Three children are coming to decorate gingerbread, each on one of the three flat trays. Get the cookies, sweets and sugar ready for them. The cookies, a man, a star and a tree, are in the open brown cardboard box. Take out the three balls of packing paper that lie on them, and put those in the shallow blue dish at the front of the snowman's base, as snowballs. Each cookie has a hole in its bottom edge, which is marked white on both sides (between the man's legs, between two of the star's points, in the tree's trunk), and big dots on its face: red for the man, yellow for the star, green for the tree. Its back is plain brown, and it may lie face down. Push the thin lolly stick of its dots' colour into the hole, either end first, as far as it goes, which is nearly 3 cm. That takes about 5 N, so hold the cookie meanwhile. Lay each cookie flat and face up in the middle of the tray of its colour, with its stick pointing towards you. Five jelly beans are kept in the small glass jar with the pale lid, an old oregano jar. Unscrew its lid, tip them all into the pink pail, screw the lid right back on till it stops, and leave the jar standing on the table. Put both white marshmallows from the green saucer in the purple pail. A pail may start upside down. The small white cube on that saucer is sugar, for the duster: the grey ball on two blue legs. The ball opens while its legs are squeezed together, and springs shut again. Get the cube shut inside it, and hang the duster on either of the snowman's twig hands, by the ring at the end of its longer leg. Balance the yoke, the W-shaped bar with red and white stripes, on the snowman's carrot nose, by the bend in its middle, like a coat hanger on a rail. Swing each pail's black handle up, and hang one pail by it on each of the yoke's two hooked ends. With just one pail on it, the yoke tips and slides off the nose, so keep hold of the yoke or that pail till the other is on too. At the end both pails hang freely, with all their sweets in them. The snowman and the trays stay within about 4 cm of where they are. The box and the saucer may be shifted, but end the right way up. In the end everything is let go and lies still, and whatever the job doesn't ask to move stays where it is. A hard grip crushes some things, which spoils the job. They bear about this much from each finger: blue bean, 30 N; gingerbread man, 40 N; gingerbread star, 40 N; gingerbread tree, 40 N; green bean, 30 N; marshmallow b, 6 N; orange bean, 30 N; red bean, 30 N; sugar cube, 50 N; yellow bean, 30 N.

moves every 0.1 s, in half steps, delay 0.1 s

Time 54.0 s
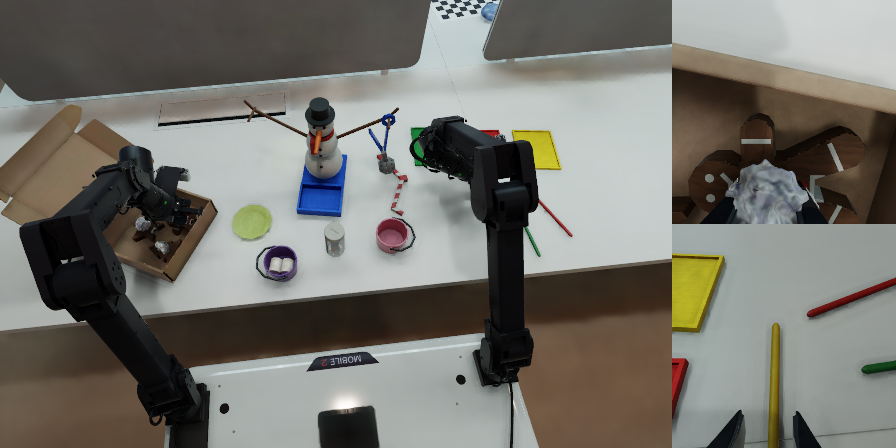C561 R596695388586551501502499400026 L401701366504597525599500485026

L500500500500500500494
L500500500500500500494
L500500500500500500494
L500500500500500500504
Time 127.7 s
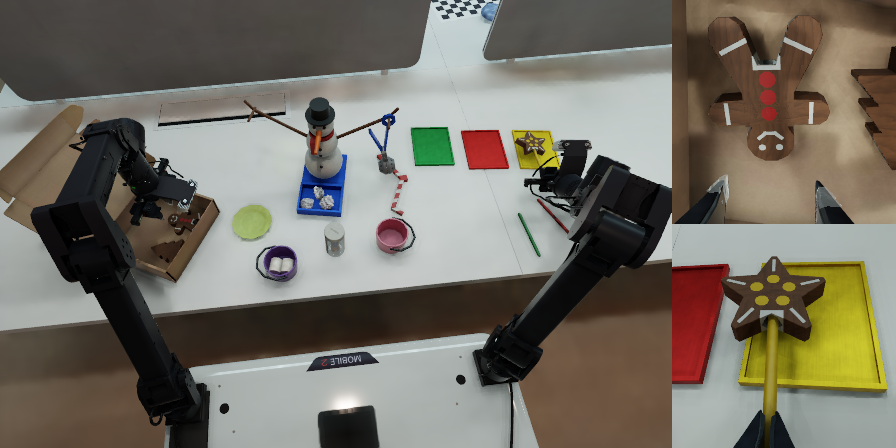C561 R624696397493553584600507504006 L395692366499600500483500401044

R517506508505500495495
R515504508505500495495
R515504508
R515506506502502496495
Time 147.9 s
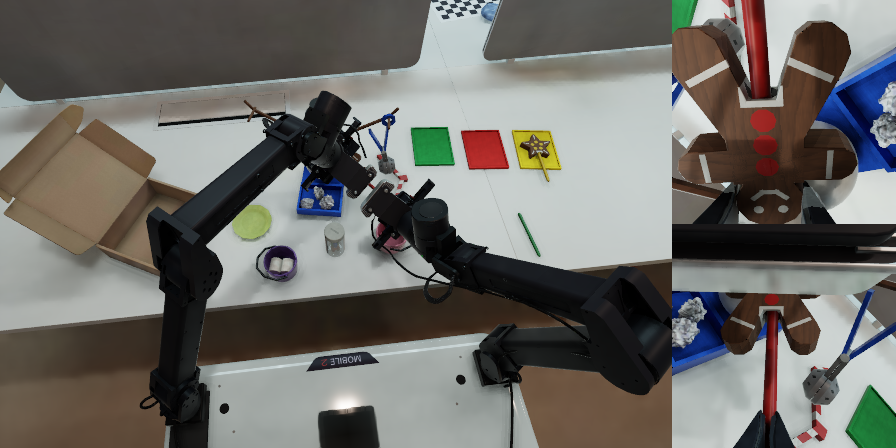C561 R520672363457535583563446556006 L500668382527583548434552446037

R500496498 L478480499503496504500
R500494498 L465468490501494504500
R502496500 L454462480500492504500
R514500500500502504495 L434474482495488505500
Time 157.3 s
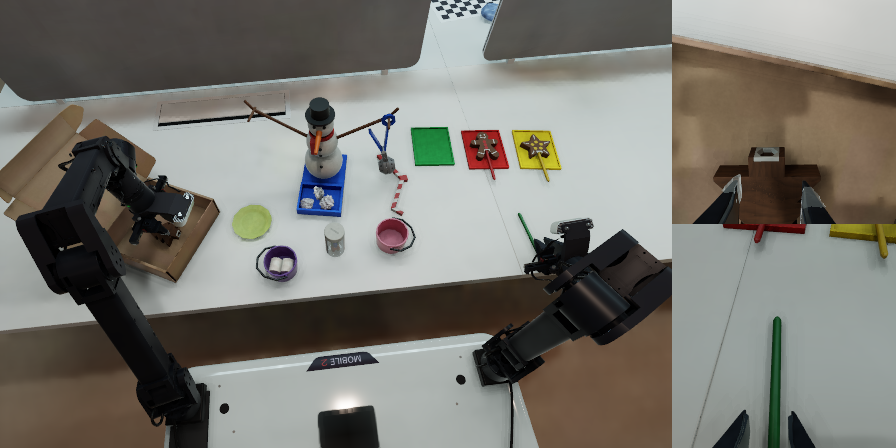C561 R611699349484551585598501518022 L399696356517599496485499401031

R504516500 L504524502
R502514500 L504520502
R500512502 L504518502
R500512500 L502518502
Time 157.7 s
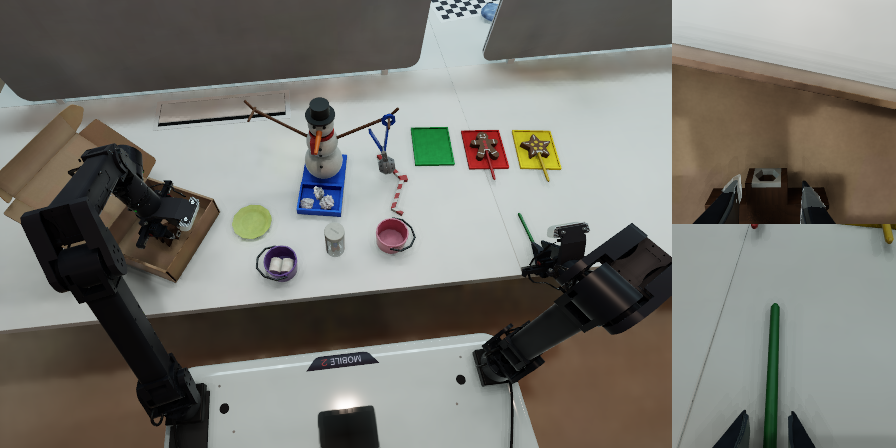C561 R611703349484551585598501518022 L400701356517599497485499401031

R502512500 L502518502
R500510500 L502516500
R500508500 L502512500
R500508500 L502512500
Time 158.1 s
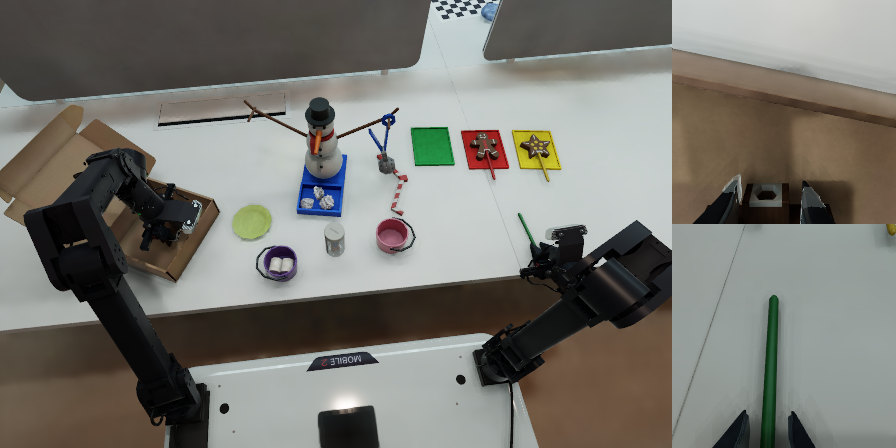C561 R611704349484550585598501518022 L401703356517599497485499401031

R500506500 L502508502
L502504502
R500500500500500498478 L500502500502500500470
R500500500500500500478 L500502500502500500470
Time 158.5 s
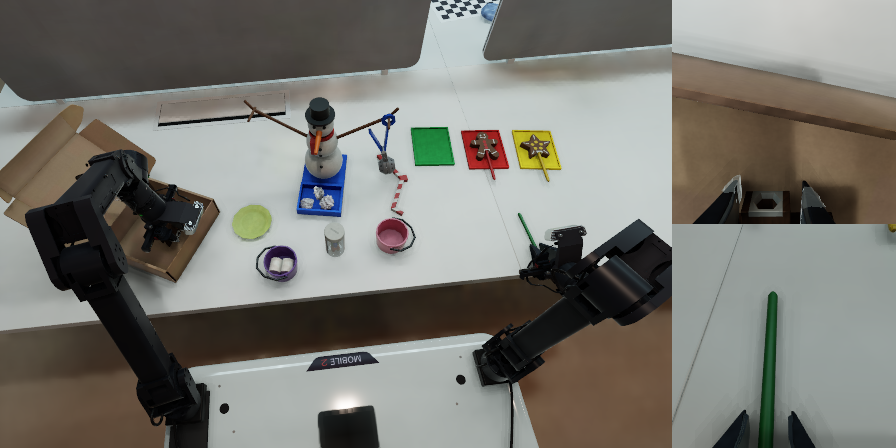C561 R611705349484550585598500518015 L401704356516599497485499401026

R500500500500500500491 L500502502502500500480
R500500500500500500495 L500502500500500500480
R500500500500500500495 L500502500500500500480
R500500500500500500495
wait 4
R498484500 L498482500
R494468499 L498464500
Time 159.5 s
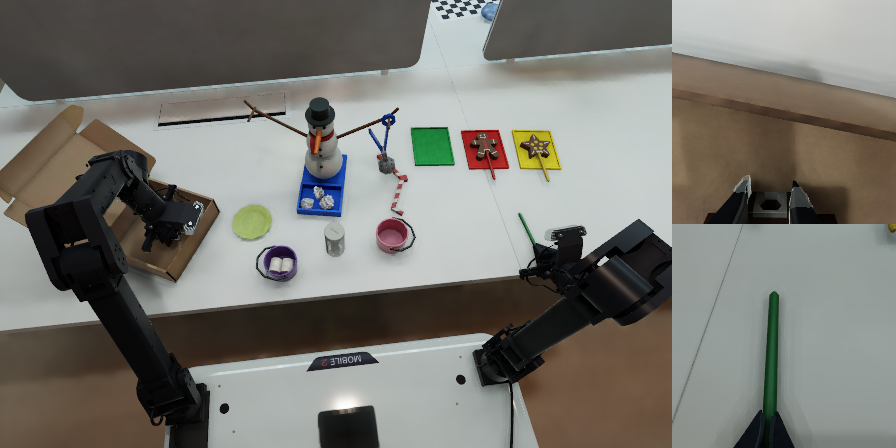C561 R611704349484550585598500518006 L401704356516599497485499401022

R474462499495498509495 L496440500
R456466497490496519495 L494424499
R438474494486494529495 L498424498504502499490
R431478491484494532495 L505430495505502495490
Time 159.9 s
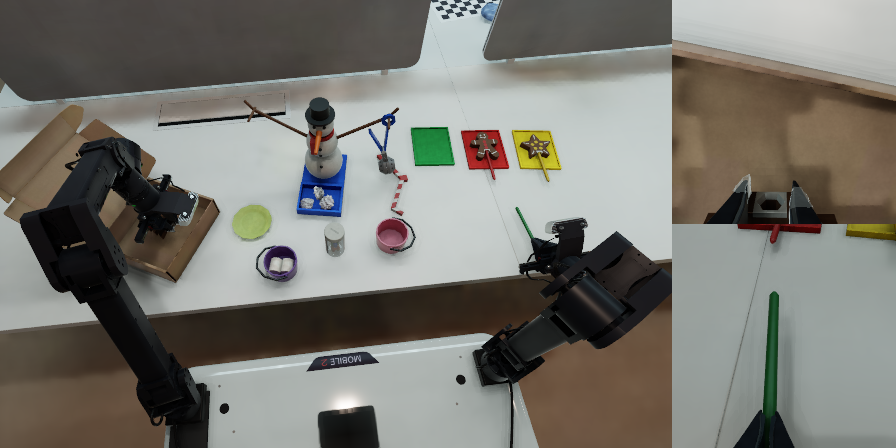C561 R605697349478552583597508521006 L400694358516599498485501401022

R424478493484492532495 L527442497513506490490
R424476495484492532495 L546452502520510486490
R426476493486492533495 L562462508528512483490
R426474493486494533495 L573470513535514480490
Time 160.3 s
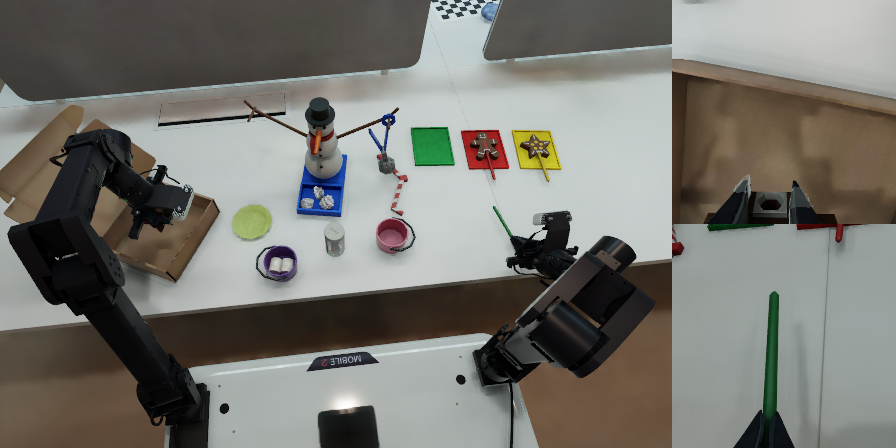C561 R592693348465554577593526525006 L405686357521598506482510402022

R426474495486492533495 L575472515537514480490
R426474495486492533495 L574470517537516480490
R428474495484494532495 L574470517537516480490
R428472495484494532495 L575468515537514478490
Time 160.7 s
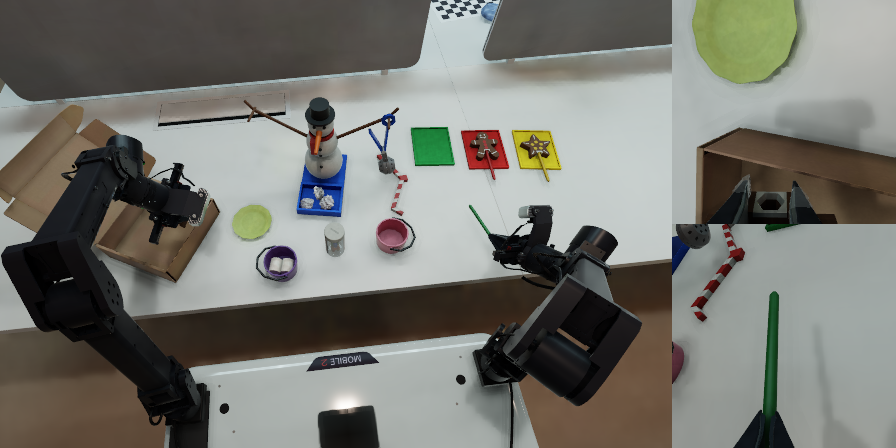C561 R578688347451552570585544527006 L419683358533591523476532408022

R428472493484494532495 L574468517539514479490
R428472493484494532495 L576466518539514479490
R426472493484492532495 L576464518537514478490
R428472495486492531495 L574462517537514478490
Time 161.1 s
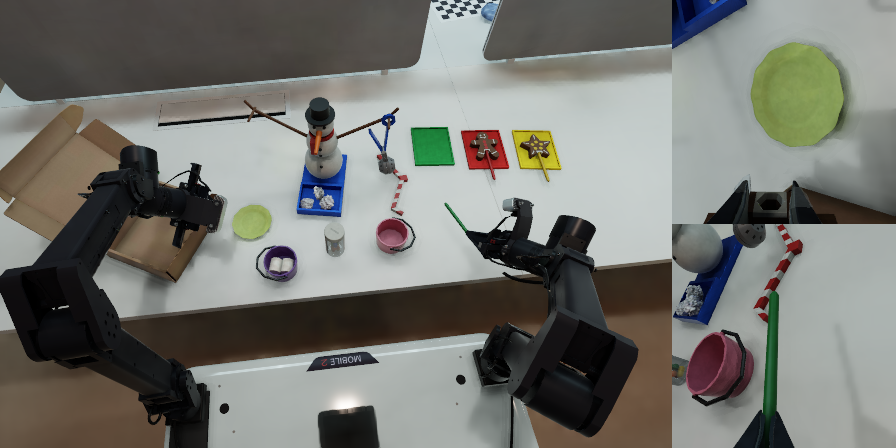C561 R564683346438548562574562527006 L433680360546580538473554420022

R430472497486494531495 L574464517539514479490
R432470498486494531495 L574462517539514479490
R432470498486494531495 L574460517539514477490
R432470500486494531495 L575458515539514477490
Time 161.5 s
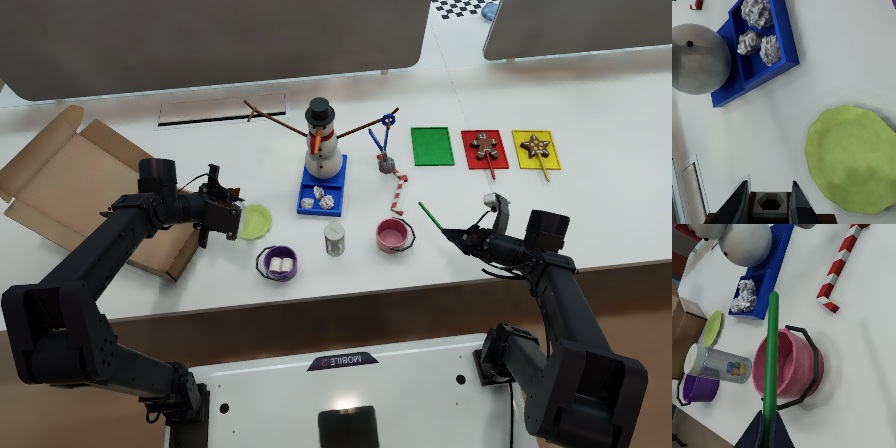C561 R549678344425539553557579524006 L448676361560562550475574438022

R431468502486494531495 L575458515539514479490
R433468502486496529495 L575456515539514479490
R435468504487498527495 L575456515539514479490
R435466506489498527495 L573454513539514477490
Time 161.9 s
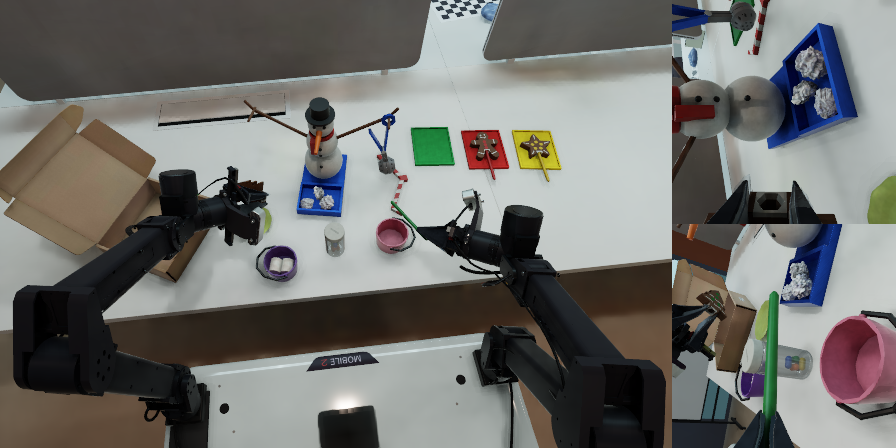C561 R536674343416530545542589519006 L460673362570545556479587455022

R435466506488498529495 L573458513539514477490
R437466506488498529495 L573458513539514479490
R438464508491498527495 L569456511539514481490
R446466509493500525495 L559458509534512482490
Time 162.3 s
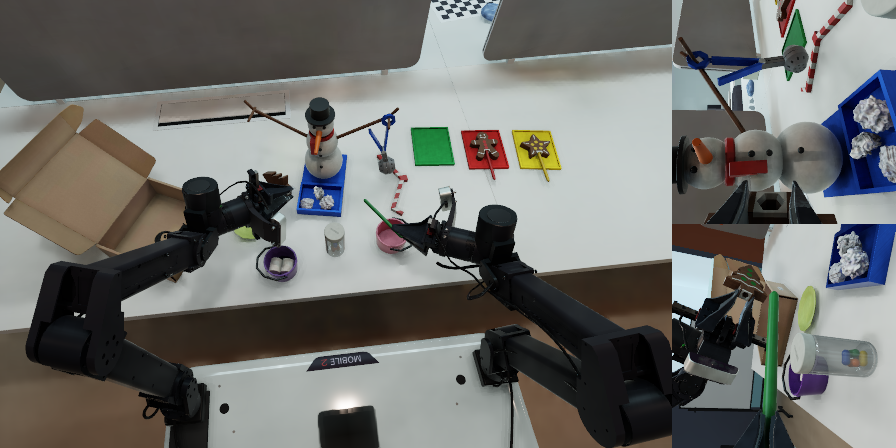C561 R523670342409519538525596512006 L474669364579524556488596476022

R461472509496502520495 L543464507528508485490
R469474508496502518495 L535470506524506487490
R473478507496502516495 L531472508522504489490
R477478507498502514495 L525476507517502490490
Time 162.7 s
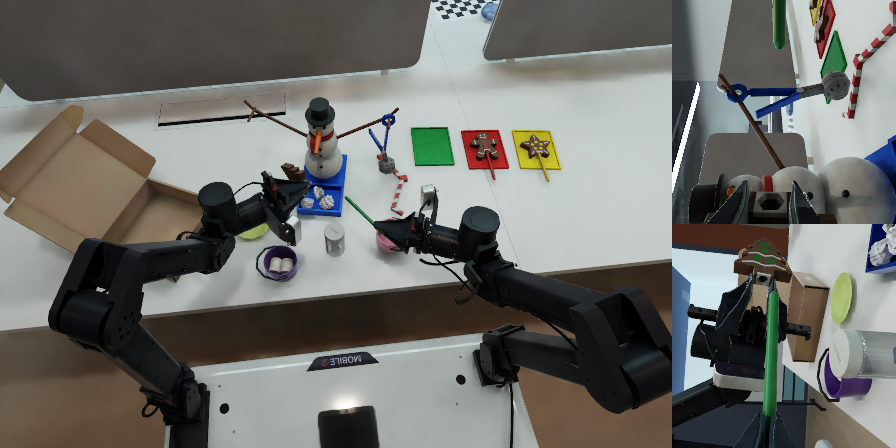C561 R515666341407510534513599507006 L483666365584509553495599491022

R481480508501502510495 L519476508515502492490
R485482508501504508495 L517476508515502492490
R487484508501504508495 L515476508513502494490
R489484511501504508495 L513478506511500493490
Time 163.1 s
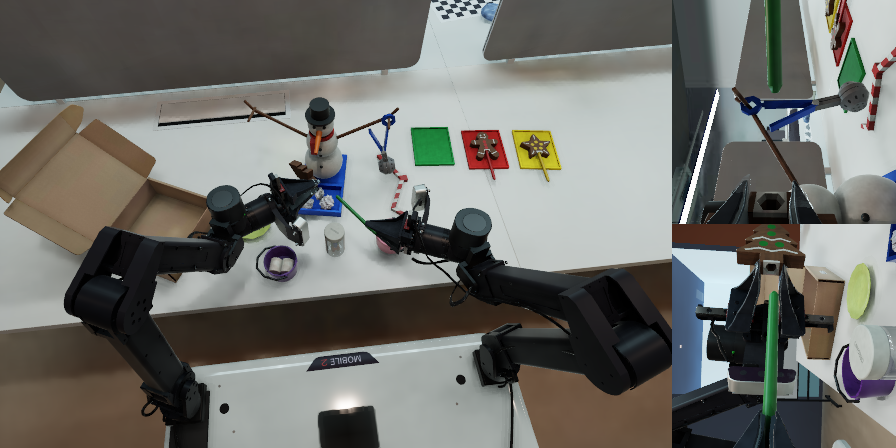C561 R510665341406506532508600504006 L487665365586502552499600498022

R487482510501504508495 L513478506511500493490
R487482508501504508495 L513480506511502493490
R493484509503504506495 L509480507511500495490
R497486510503504504495 L505480507508500497490
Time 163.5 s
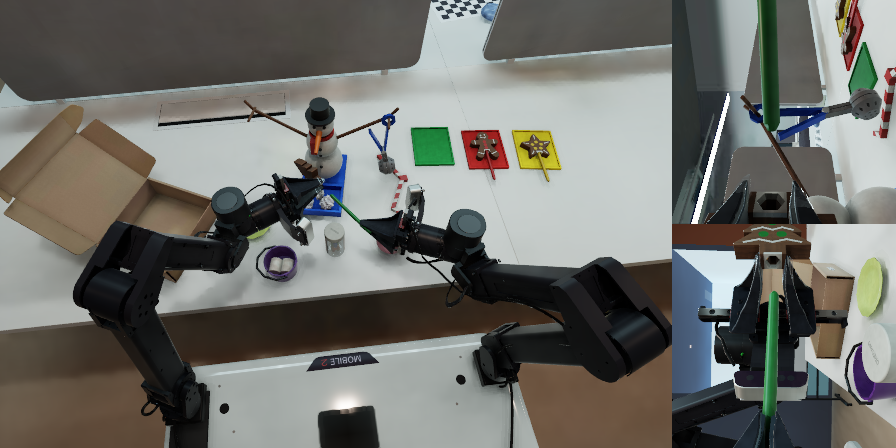C561 R508664341405503532504600502006 L489664365586498551501600502022

R499488510504504502495 L503482504506500497490
R501490508 L501486504
R501492508 L501486504
R501492508 L501486504
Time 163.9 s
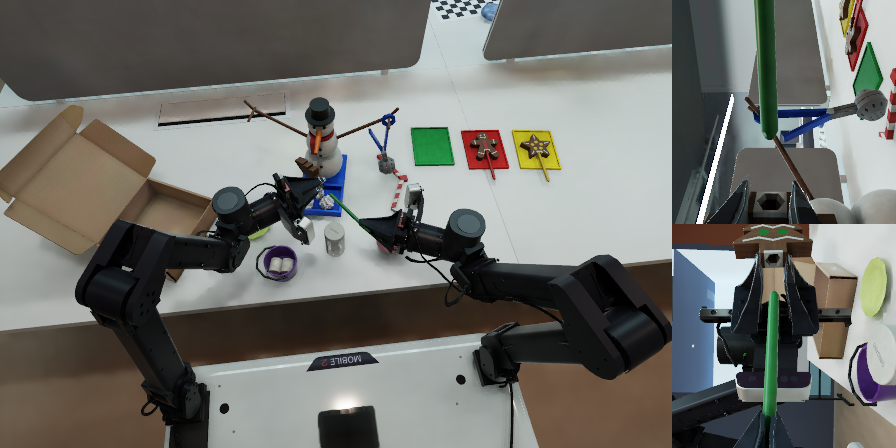C561 R508663341405503532504600503006 L490663365586497551502600503022

R501492506 L500490504
R501496504 L500494502
R500496502
hold
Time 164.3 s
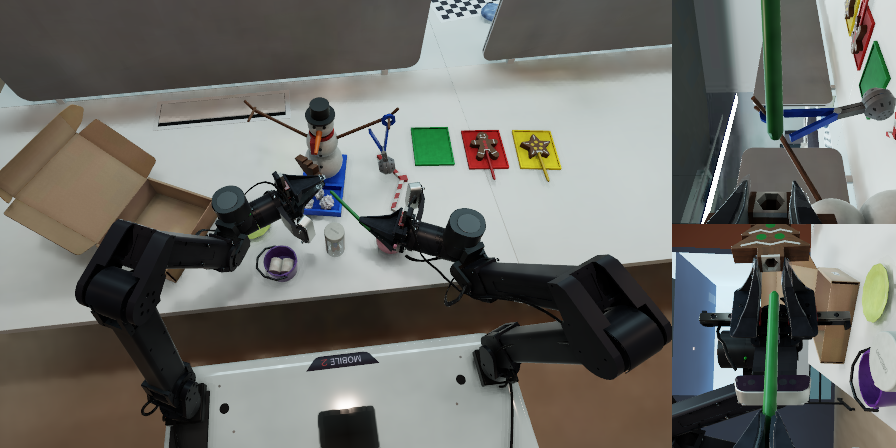C561 R508663342406502533504600504006 L490662366586496551502600504022

hold
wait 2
R495500505
R490502513502500502495
R490502515
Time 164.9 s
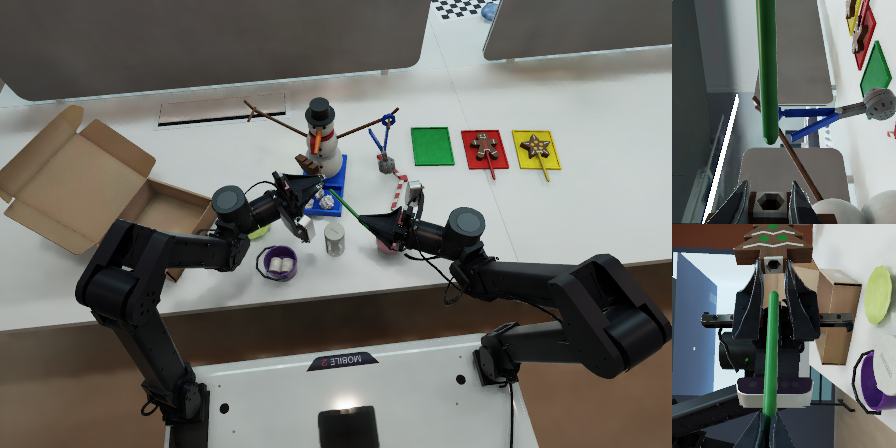C561 R507663343406502533503600504006 L490662366586496551503600505022

R490498513
R490496513504498502495
R490500513
R491500509
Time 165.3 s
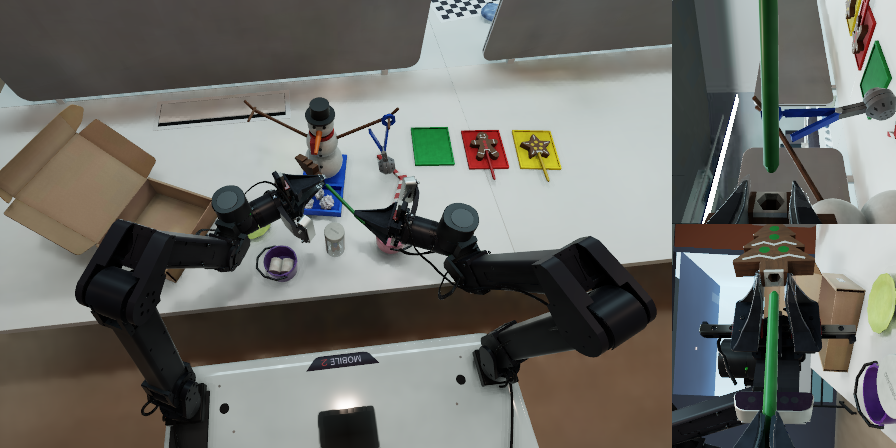C561 R505663346406500533502600506006 L490662366586496551503600505022

R491498507
R496500503
hold
hold
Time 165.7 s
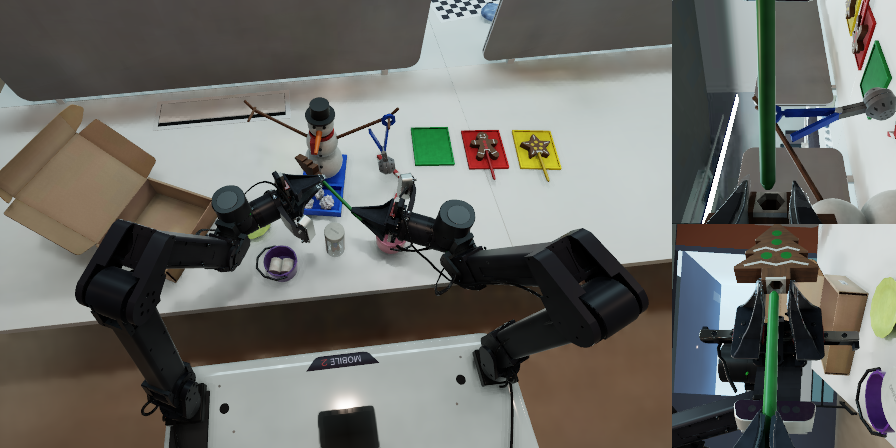C561 R504662347406500533502600506006 L490662366586496551503600505022

hold
R498502500
R498500502
R496500503
R494500503
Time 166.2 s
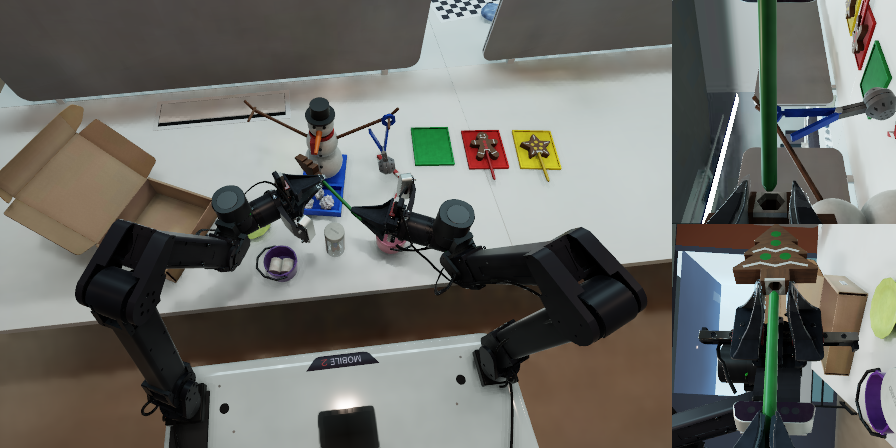C561 R504662348406500533502600506006 L490662366586496551503600505022

R493502505
R493502507
R491500509
R489498511
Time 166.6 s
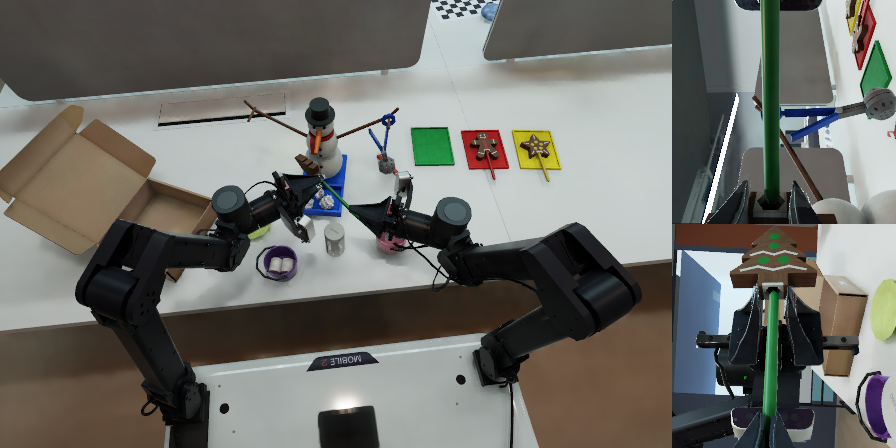C561 R503662349405500532502600506006 L490662366586496551503600505022

R486500516
R486502516
R490500513
R491500511
